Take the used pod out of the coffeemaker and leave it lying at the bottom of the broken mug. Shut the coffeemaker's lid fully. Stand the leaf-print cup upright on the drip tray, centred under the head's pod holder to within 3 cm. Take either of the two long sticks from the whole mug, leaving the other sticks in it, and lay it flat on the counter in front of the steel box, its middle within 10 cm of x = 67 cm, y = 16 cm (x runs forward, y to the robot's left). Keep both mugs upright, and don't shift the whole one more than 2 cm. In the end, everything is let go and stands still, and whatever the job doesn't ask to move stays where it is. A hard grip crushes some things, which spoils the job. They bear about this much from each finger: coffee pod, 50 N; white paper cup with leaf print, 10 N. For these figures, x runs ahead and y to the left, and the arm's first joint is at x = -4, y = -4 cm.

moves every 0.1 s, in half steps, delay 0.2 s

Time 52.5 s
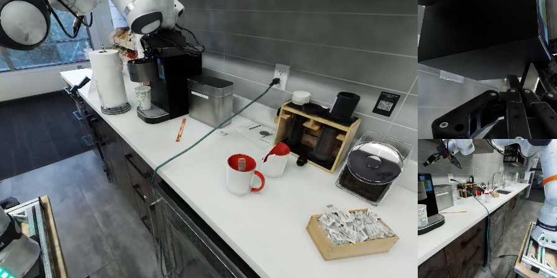C533 R456536513489558581401501485000e406500358

R503520608514494506500
R500528592510496505500
R499530578508500504500
R496512547506502505500
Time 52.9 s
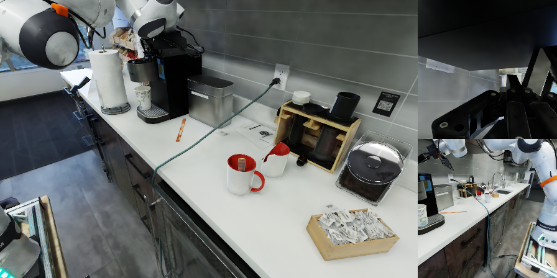C533 R452537528483552583402501480000e411509368

R493492523505504503500
R483478499
R467468483
R451464469
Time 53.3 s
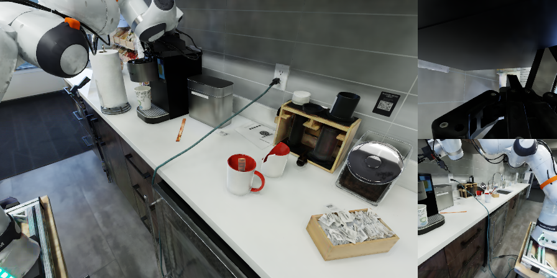C533 R450539532482551584402501479000e411512371

R437460459
R426466452
R419472450
R416490447
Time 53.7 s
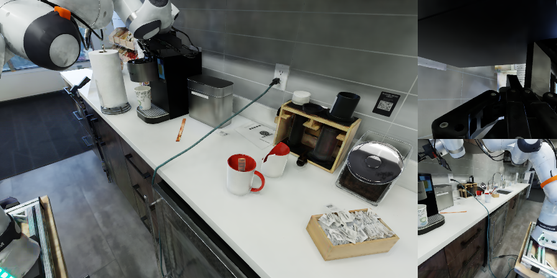C533 R445535528483551584402500480000e408507367

R421516443
R436540443
R452552446
R472544458
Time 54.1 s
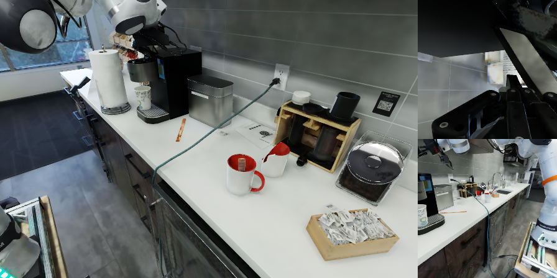C533 R432532522482549585402499480000e403499360

R482542464
R487536471
R490530476
R494528481
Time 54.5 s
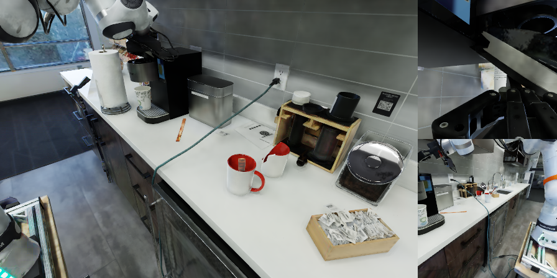C533 R427537518482550585402499480000e400495355

R497524484
R498518486
R500518487
R501520489
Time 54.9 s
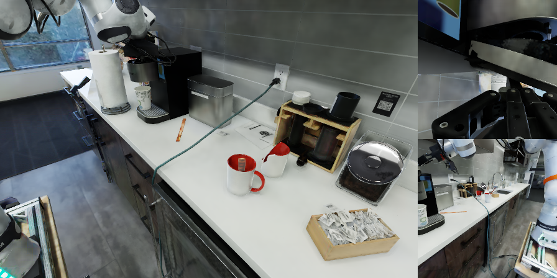C533 R424541516482550585402499480000e399494354

R503516491
R504516492
R504518492
R505514494
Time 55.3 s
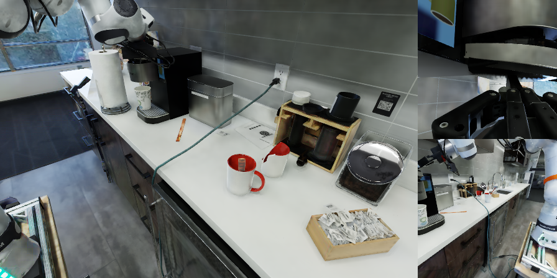C533 R423542515482551584402499480000e398493353

R507510496
R510508497
R510506499
R510504499
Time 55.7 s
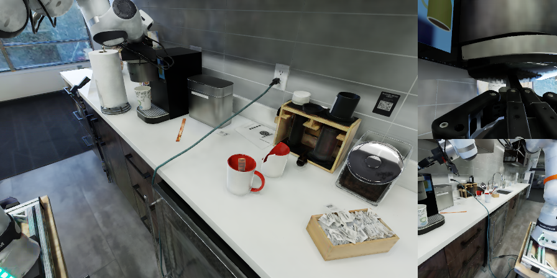C533 R422544514482551584402499480000e398493353

R510504499
R506504500
R504502501
hold
